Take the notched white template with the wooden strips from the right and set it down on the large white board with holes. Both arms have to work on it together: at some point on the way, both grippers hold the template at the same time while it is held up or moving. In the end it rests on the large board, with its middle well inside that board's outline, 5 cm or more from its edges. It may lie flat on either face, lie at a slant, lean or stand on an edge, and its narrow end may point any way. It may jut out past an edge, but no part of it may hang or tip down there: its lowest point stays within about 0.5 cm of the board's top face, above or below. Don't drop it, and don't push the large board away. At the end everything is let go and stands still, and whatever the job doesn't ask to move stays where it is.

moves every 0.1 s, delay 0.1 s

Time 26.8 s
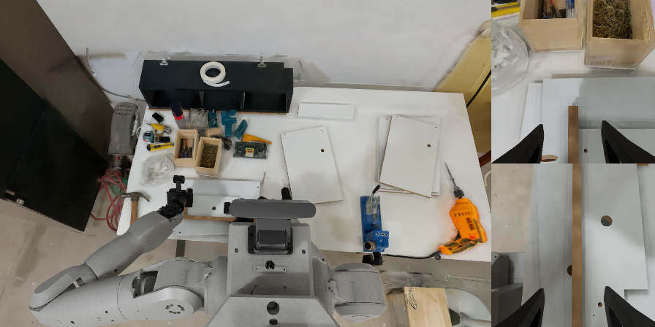C567 R487827328443582503505499600050e583816246 L434829358503573569600502494049e364755245

R502501501
hold
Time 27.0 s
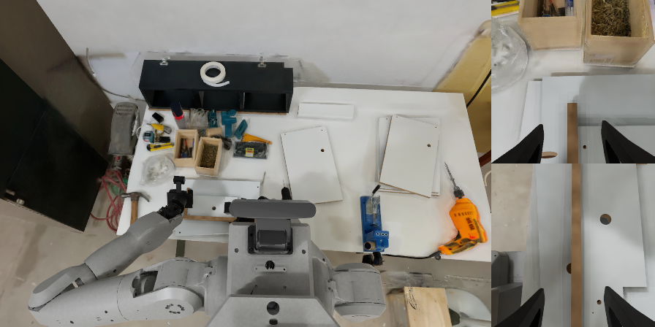C567 R487828329443582504505499600050e583816246 L434829358503573568600502494049e364754245

hold
hold
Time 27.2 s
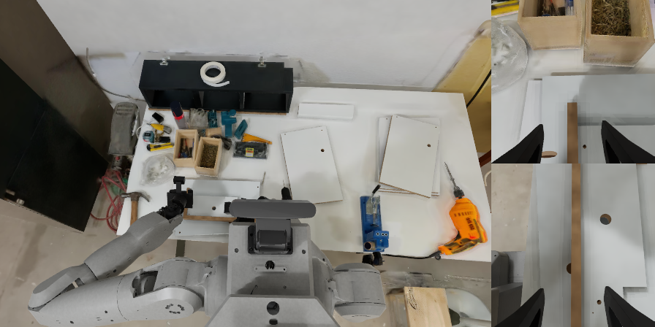C567 R488828329443582504505499600050e583816246 L434829358503573568600502494049e364754245

hold
hold
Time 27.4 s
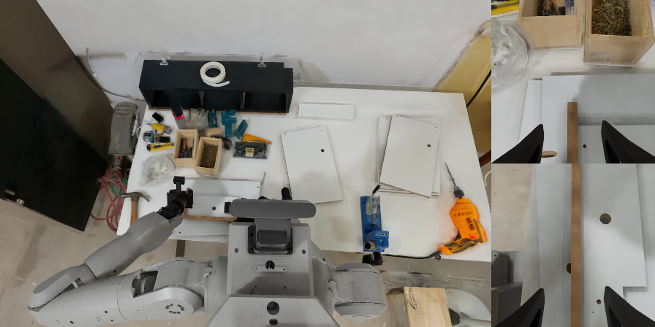C567 R488828329443582504505499600050e583816246 L434829358503573568600502494049e364754245

hold
hold
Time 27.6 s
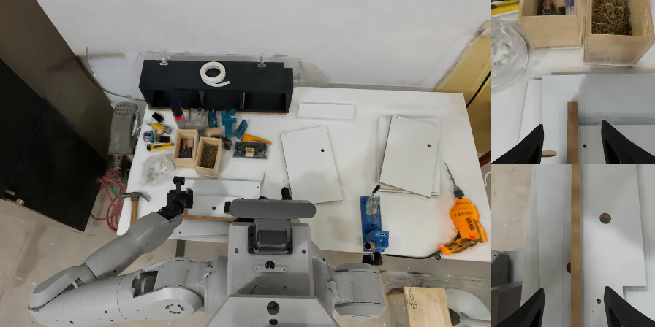C567 R488828329443582504505499600050e584816246 L434829358503573568600502494049e364754245

hold
hold
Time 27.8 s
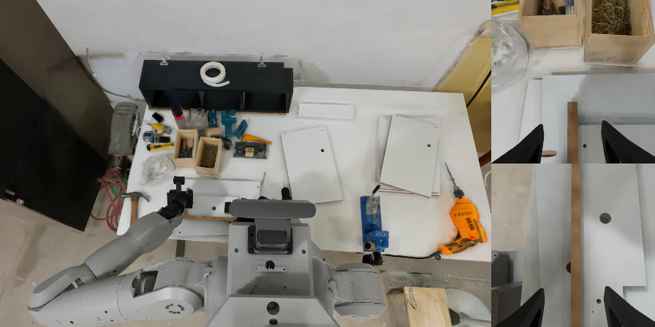C567 R488828329443582504505499600050e584816246 L434829358503573568600502494049e364754245

hold
hold
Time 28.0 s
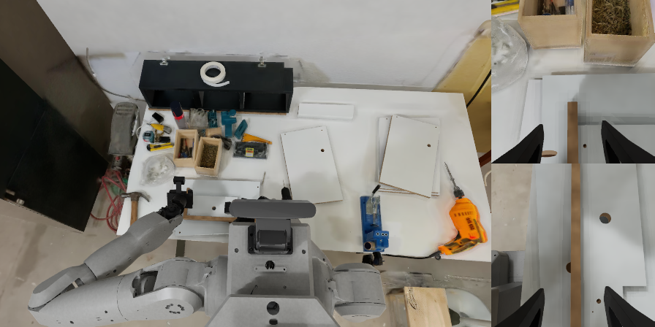C567 R488828329443582504505499600050e584816246 L434829358502573568600502494049e364754245

hold
hold
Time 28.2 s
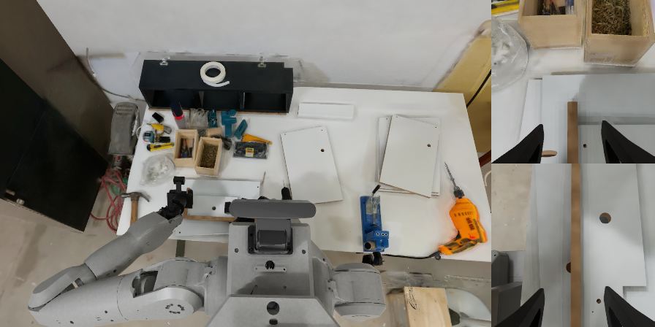C567 R488828329443582504505499600050e584816246 L434830358502573568600502494049e364754245

done
